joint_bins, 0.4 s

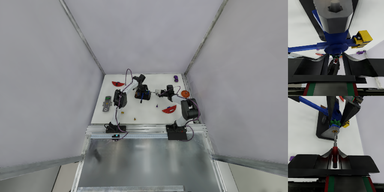R joints 11 94 44 12 -45 -62, 376 -127 100, 41 81 -42, 85 -17 50, 18. L joints -31 131 118 -64 11 -110, 399 -15 100, 8 -27 -96, 97 -19 13, 44. Camera -146 2 970, 49 1 -87, -1 -100 -2

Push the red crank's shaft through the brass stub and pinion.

129 129 129 128 129 129 0 128 128 128 128 128 128 0
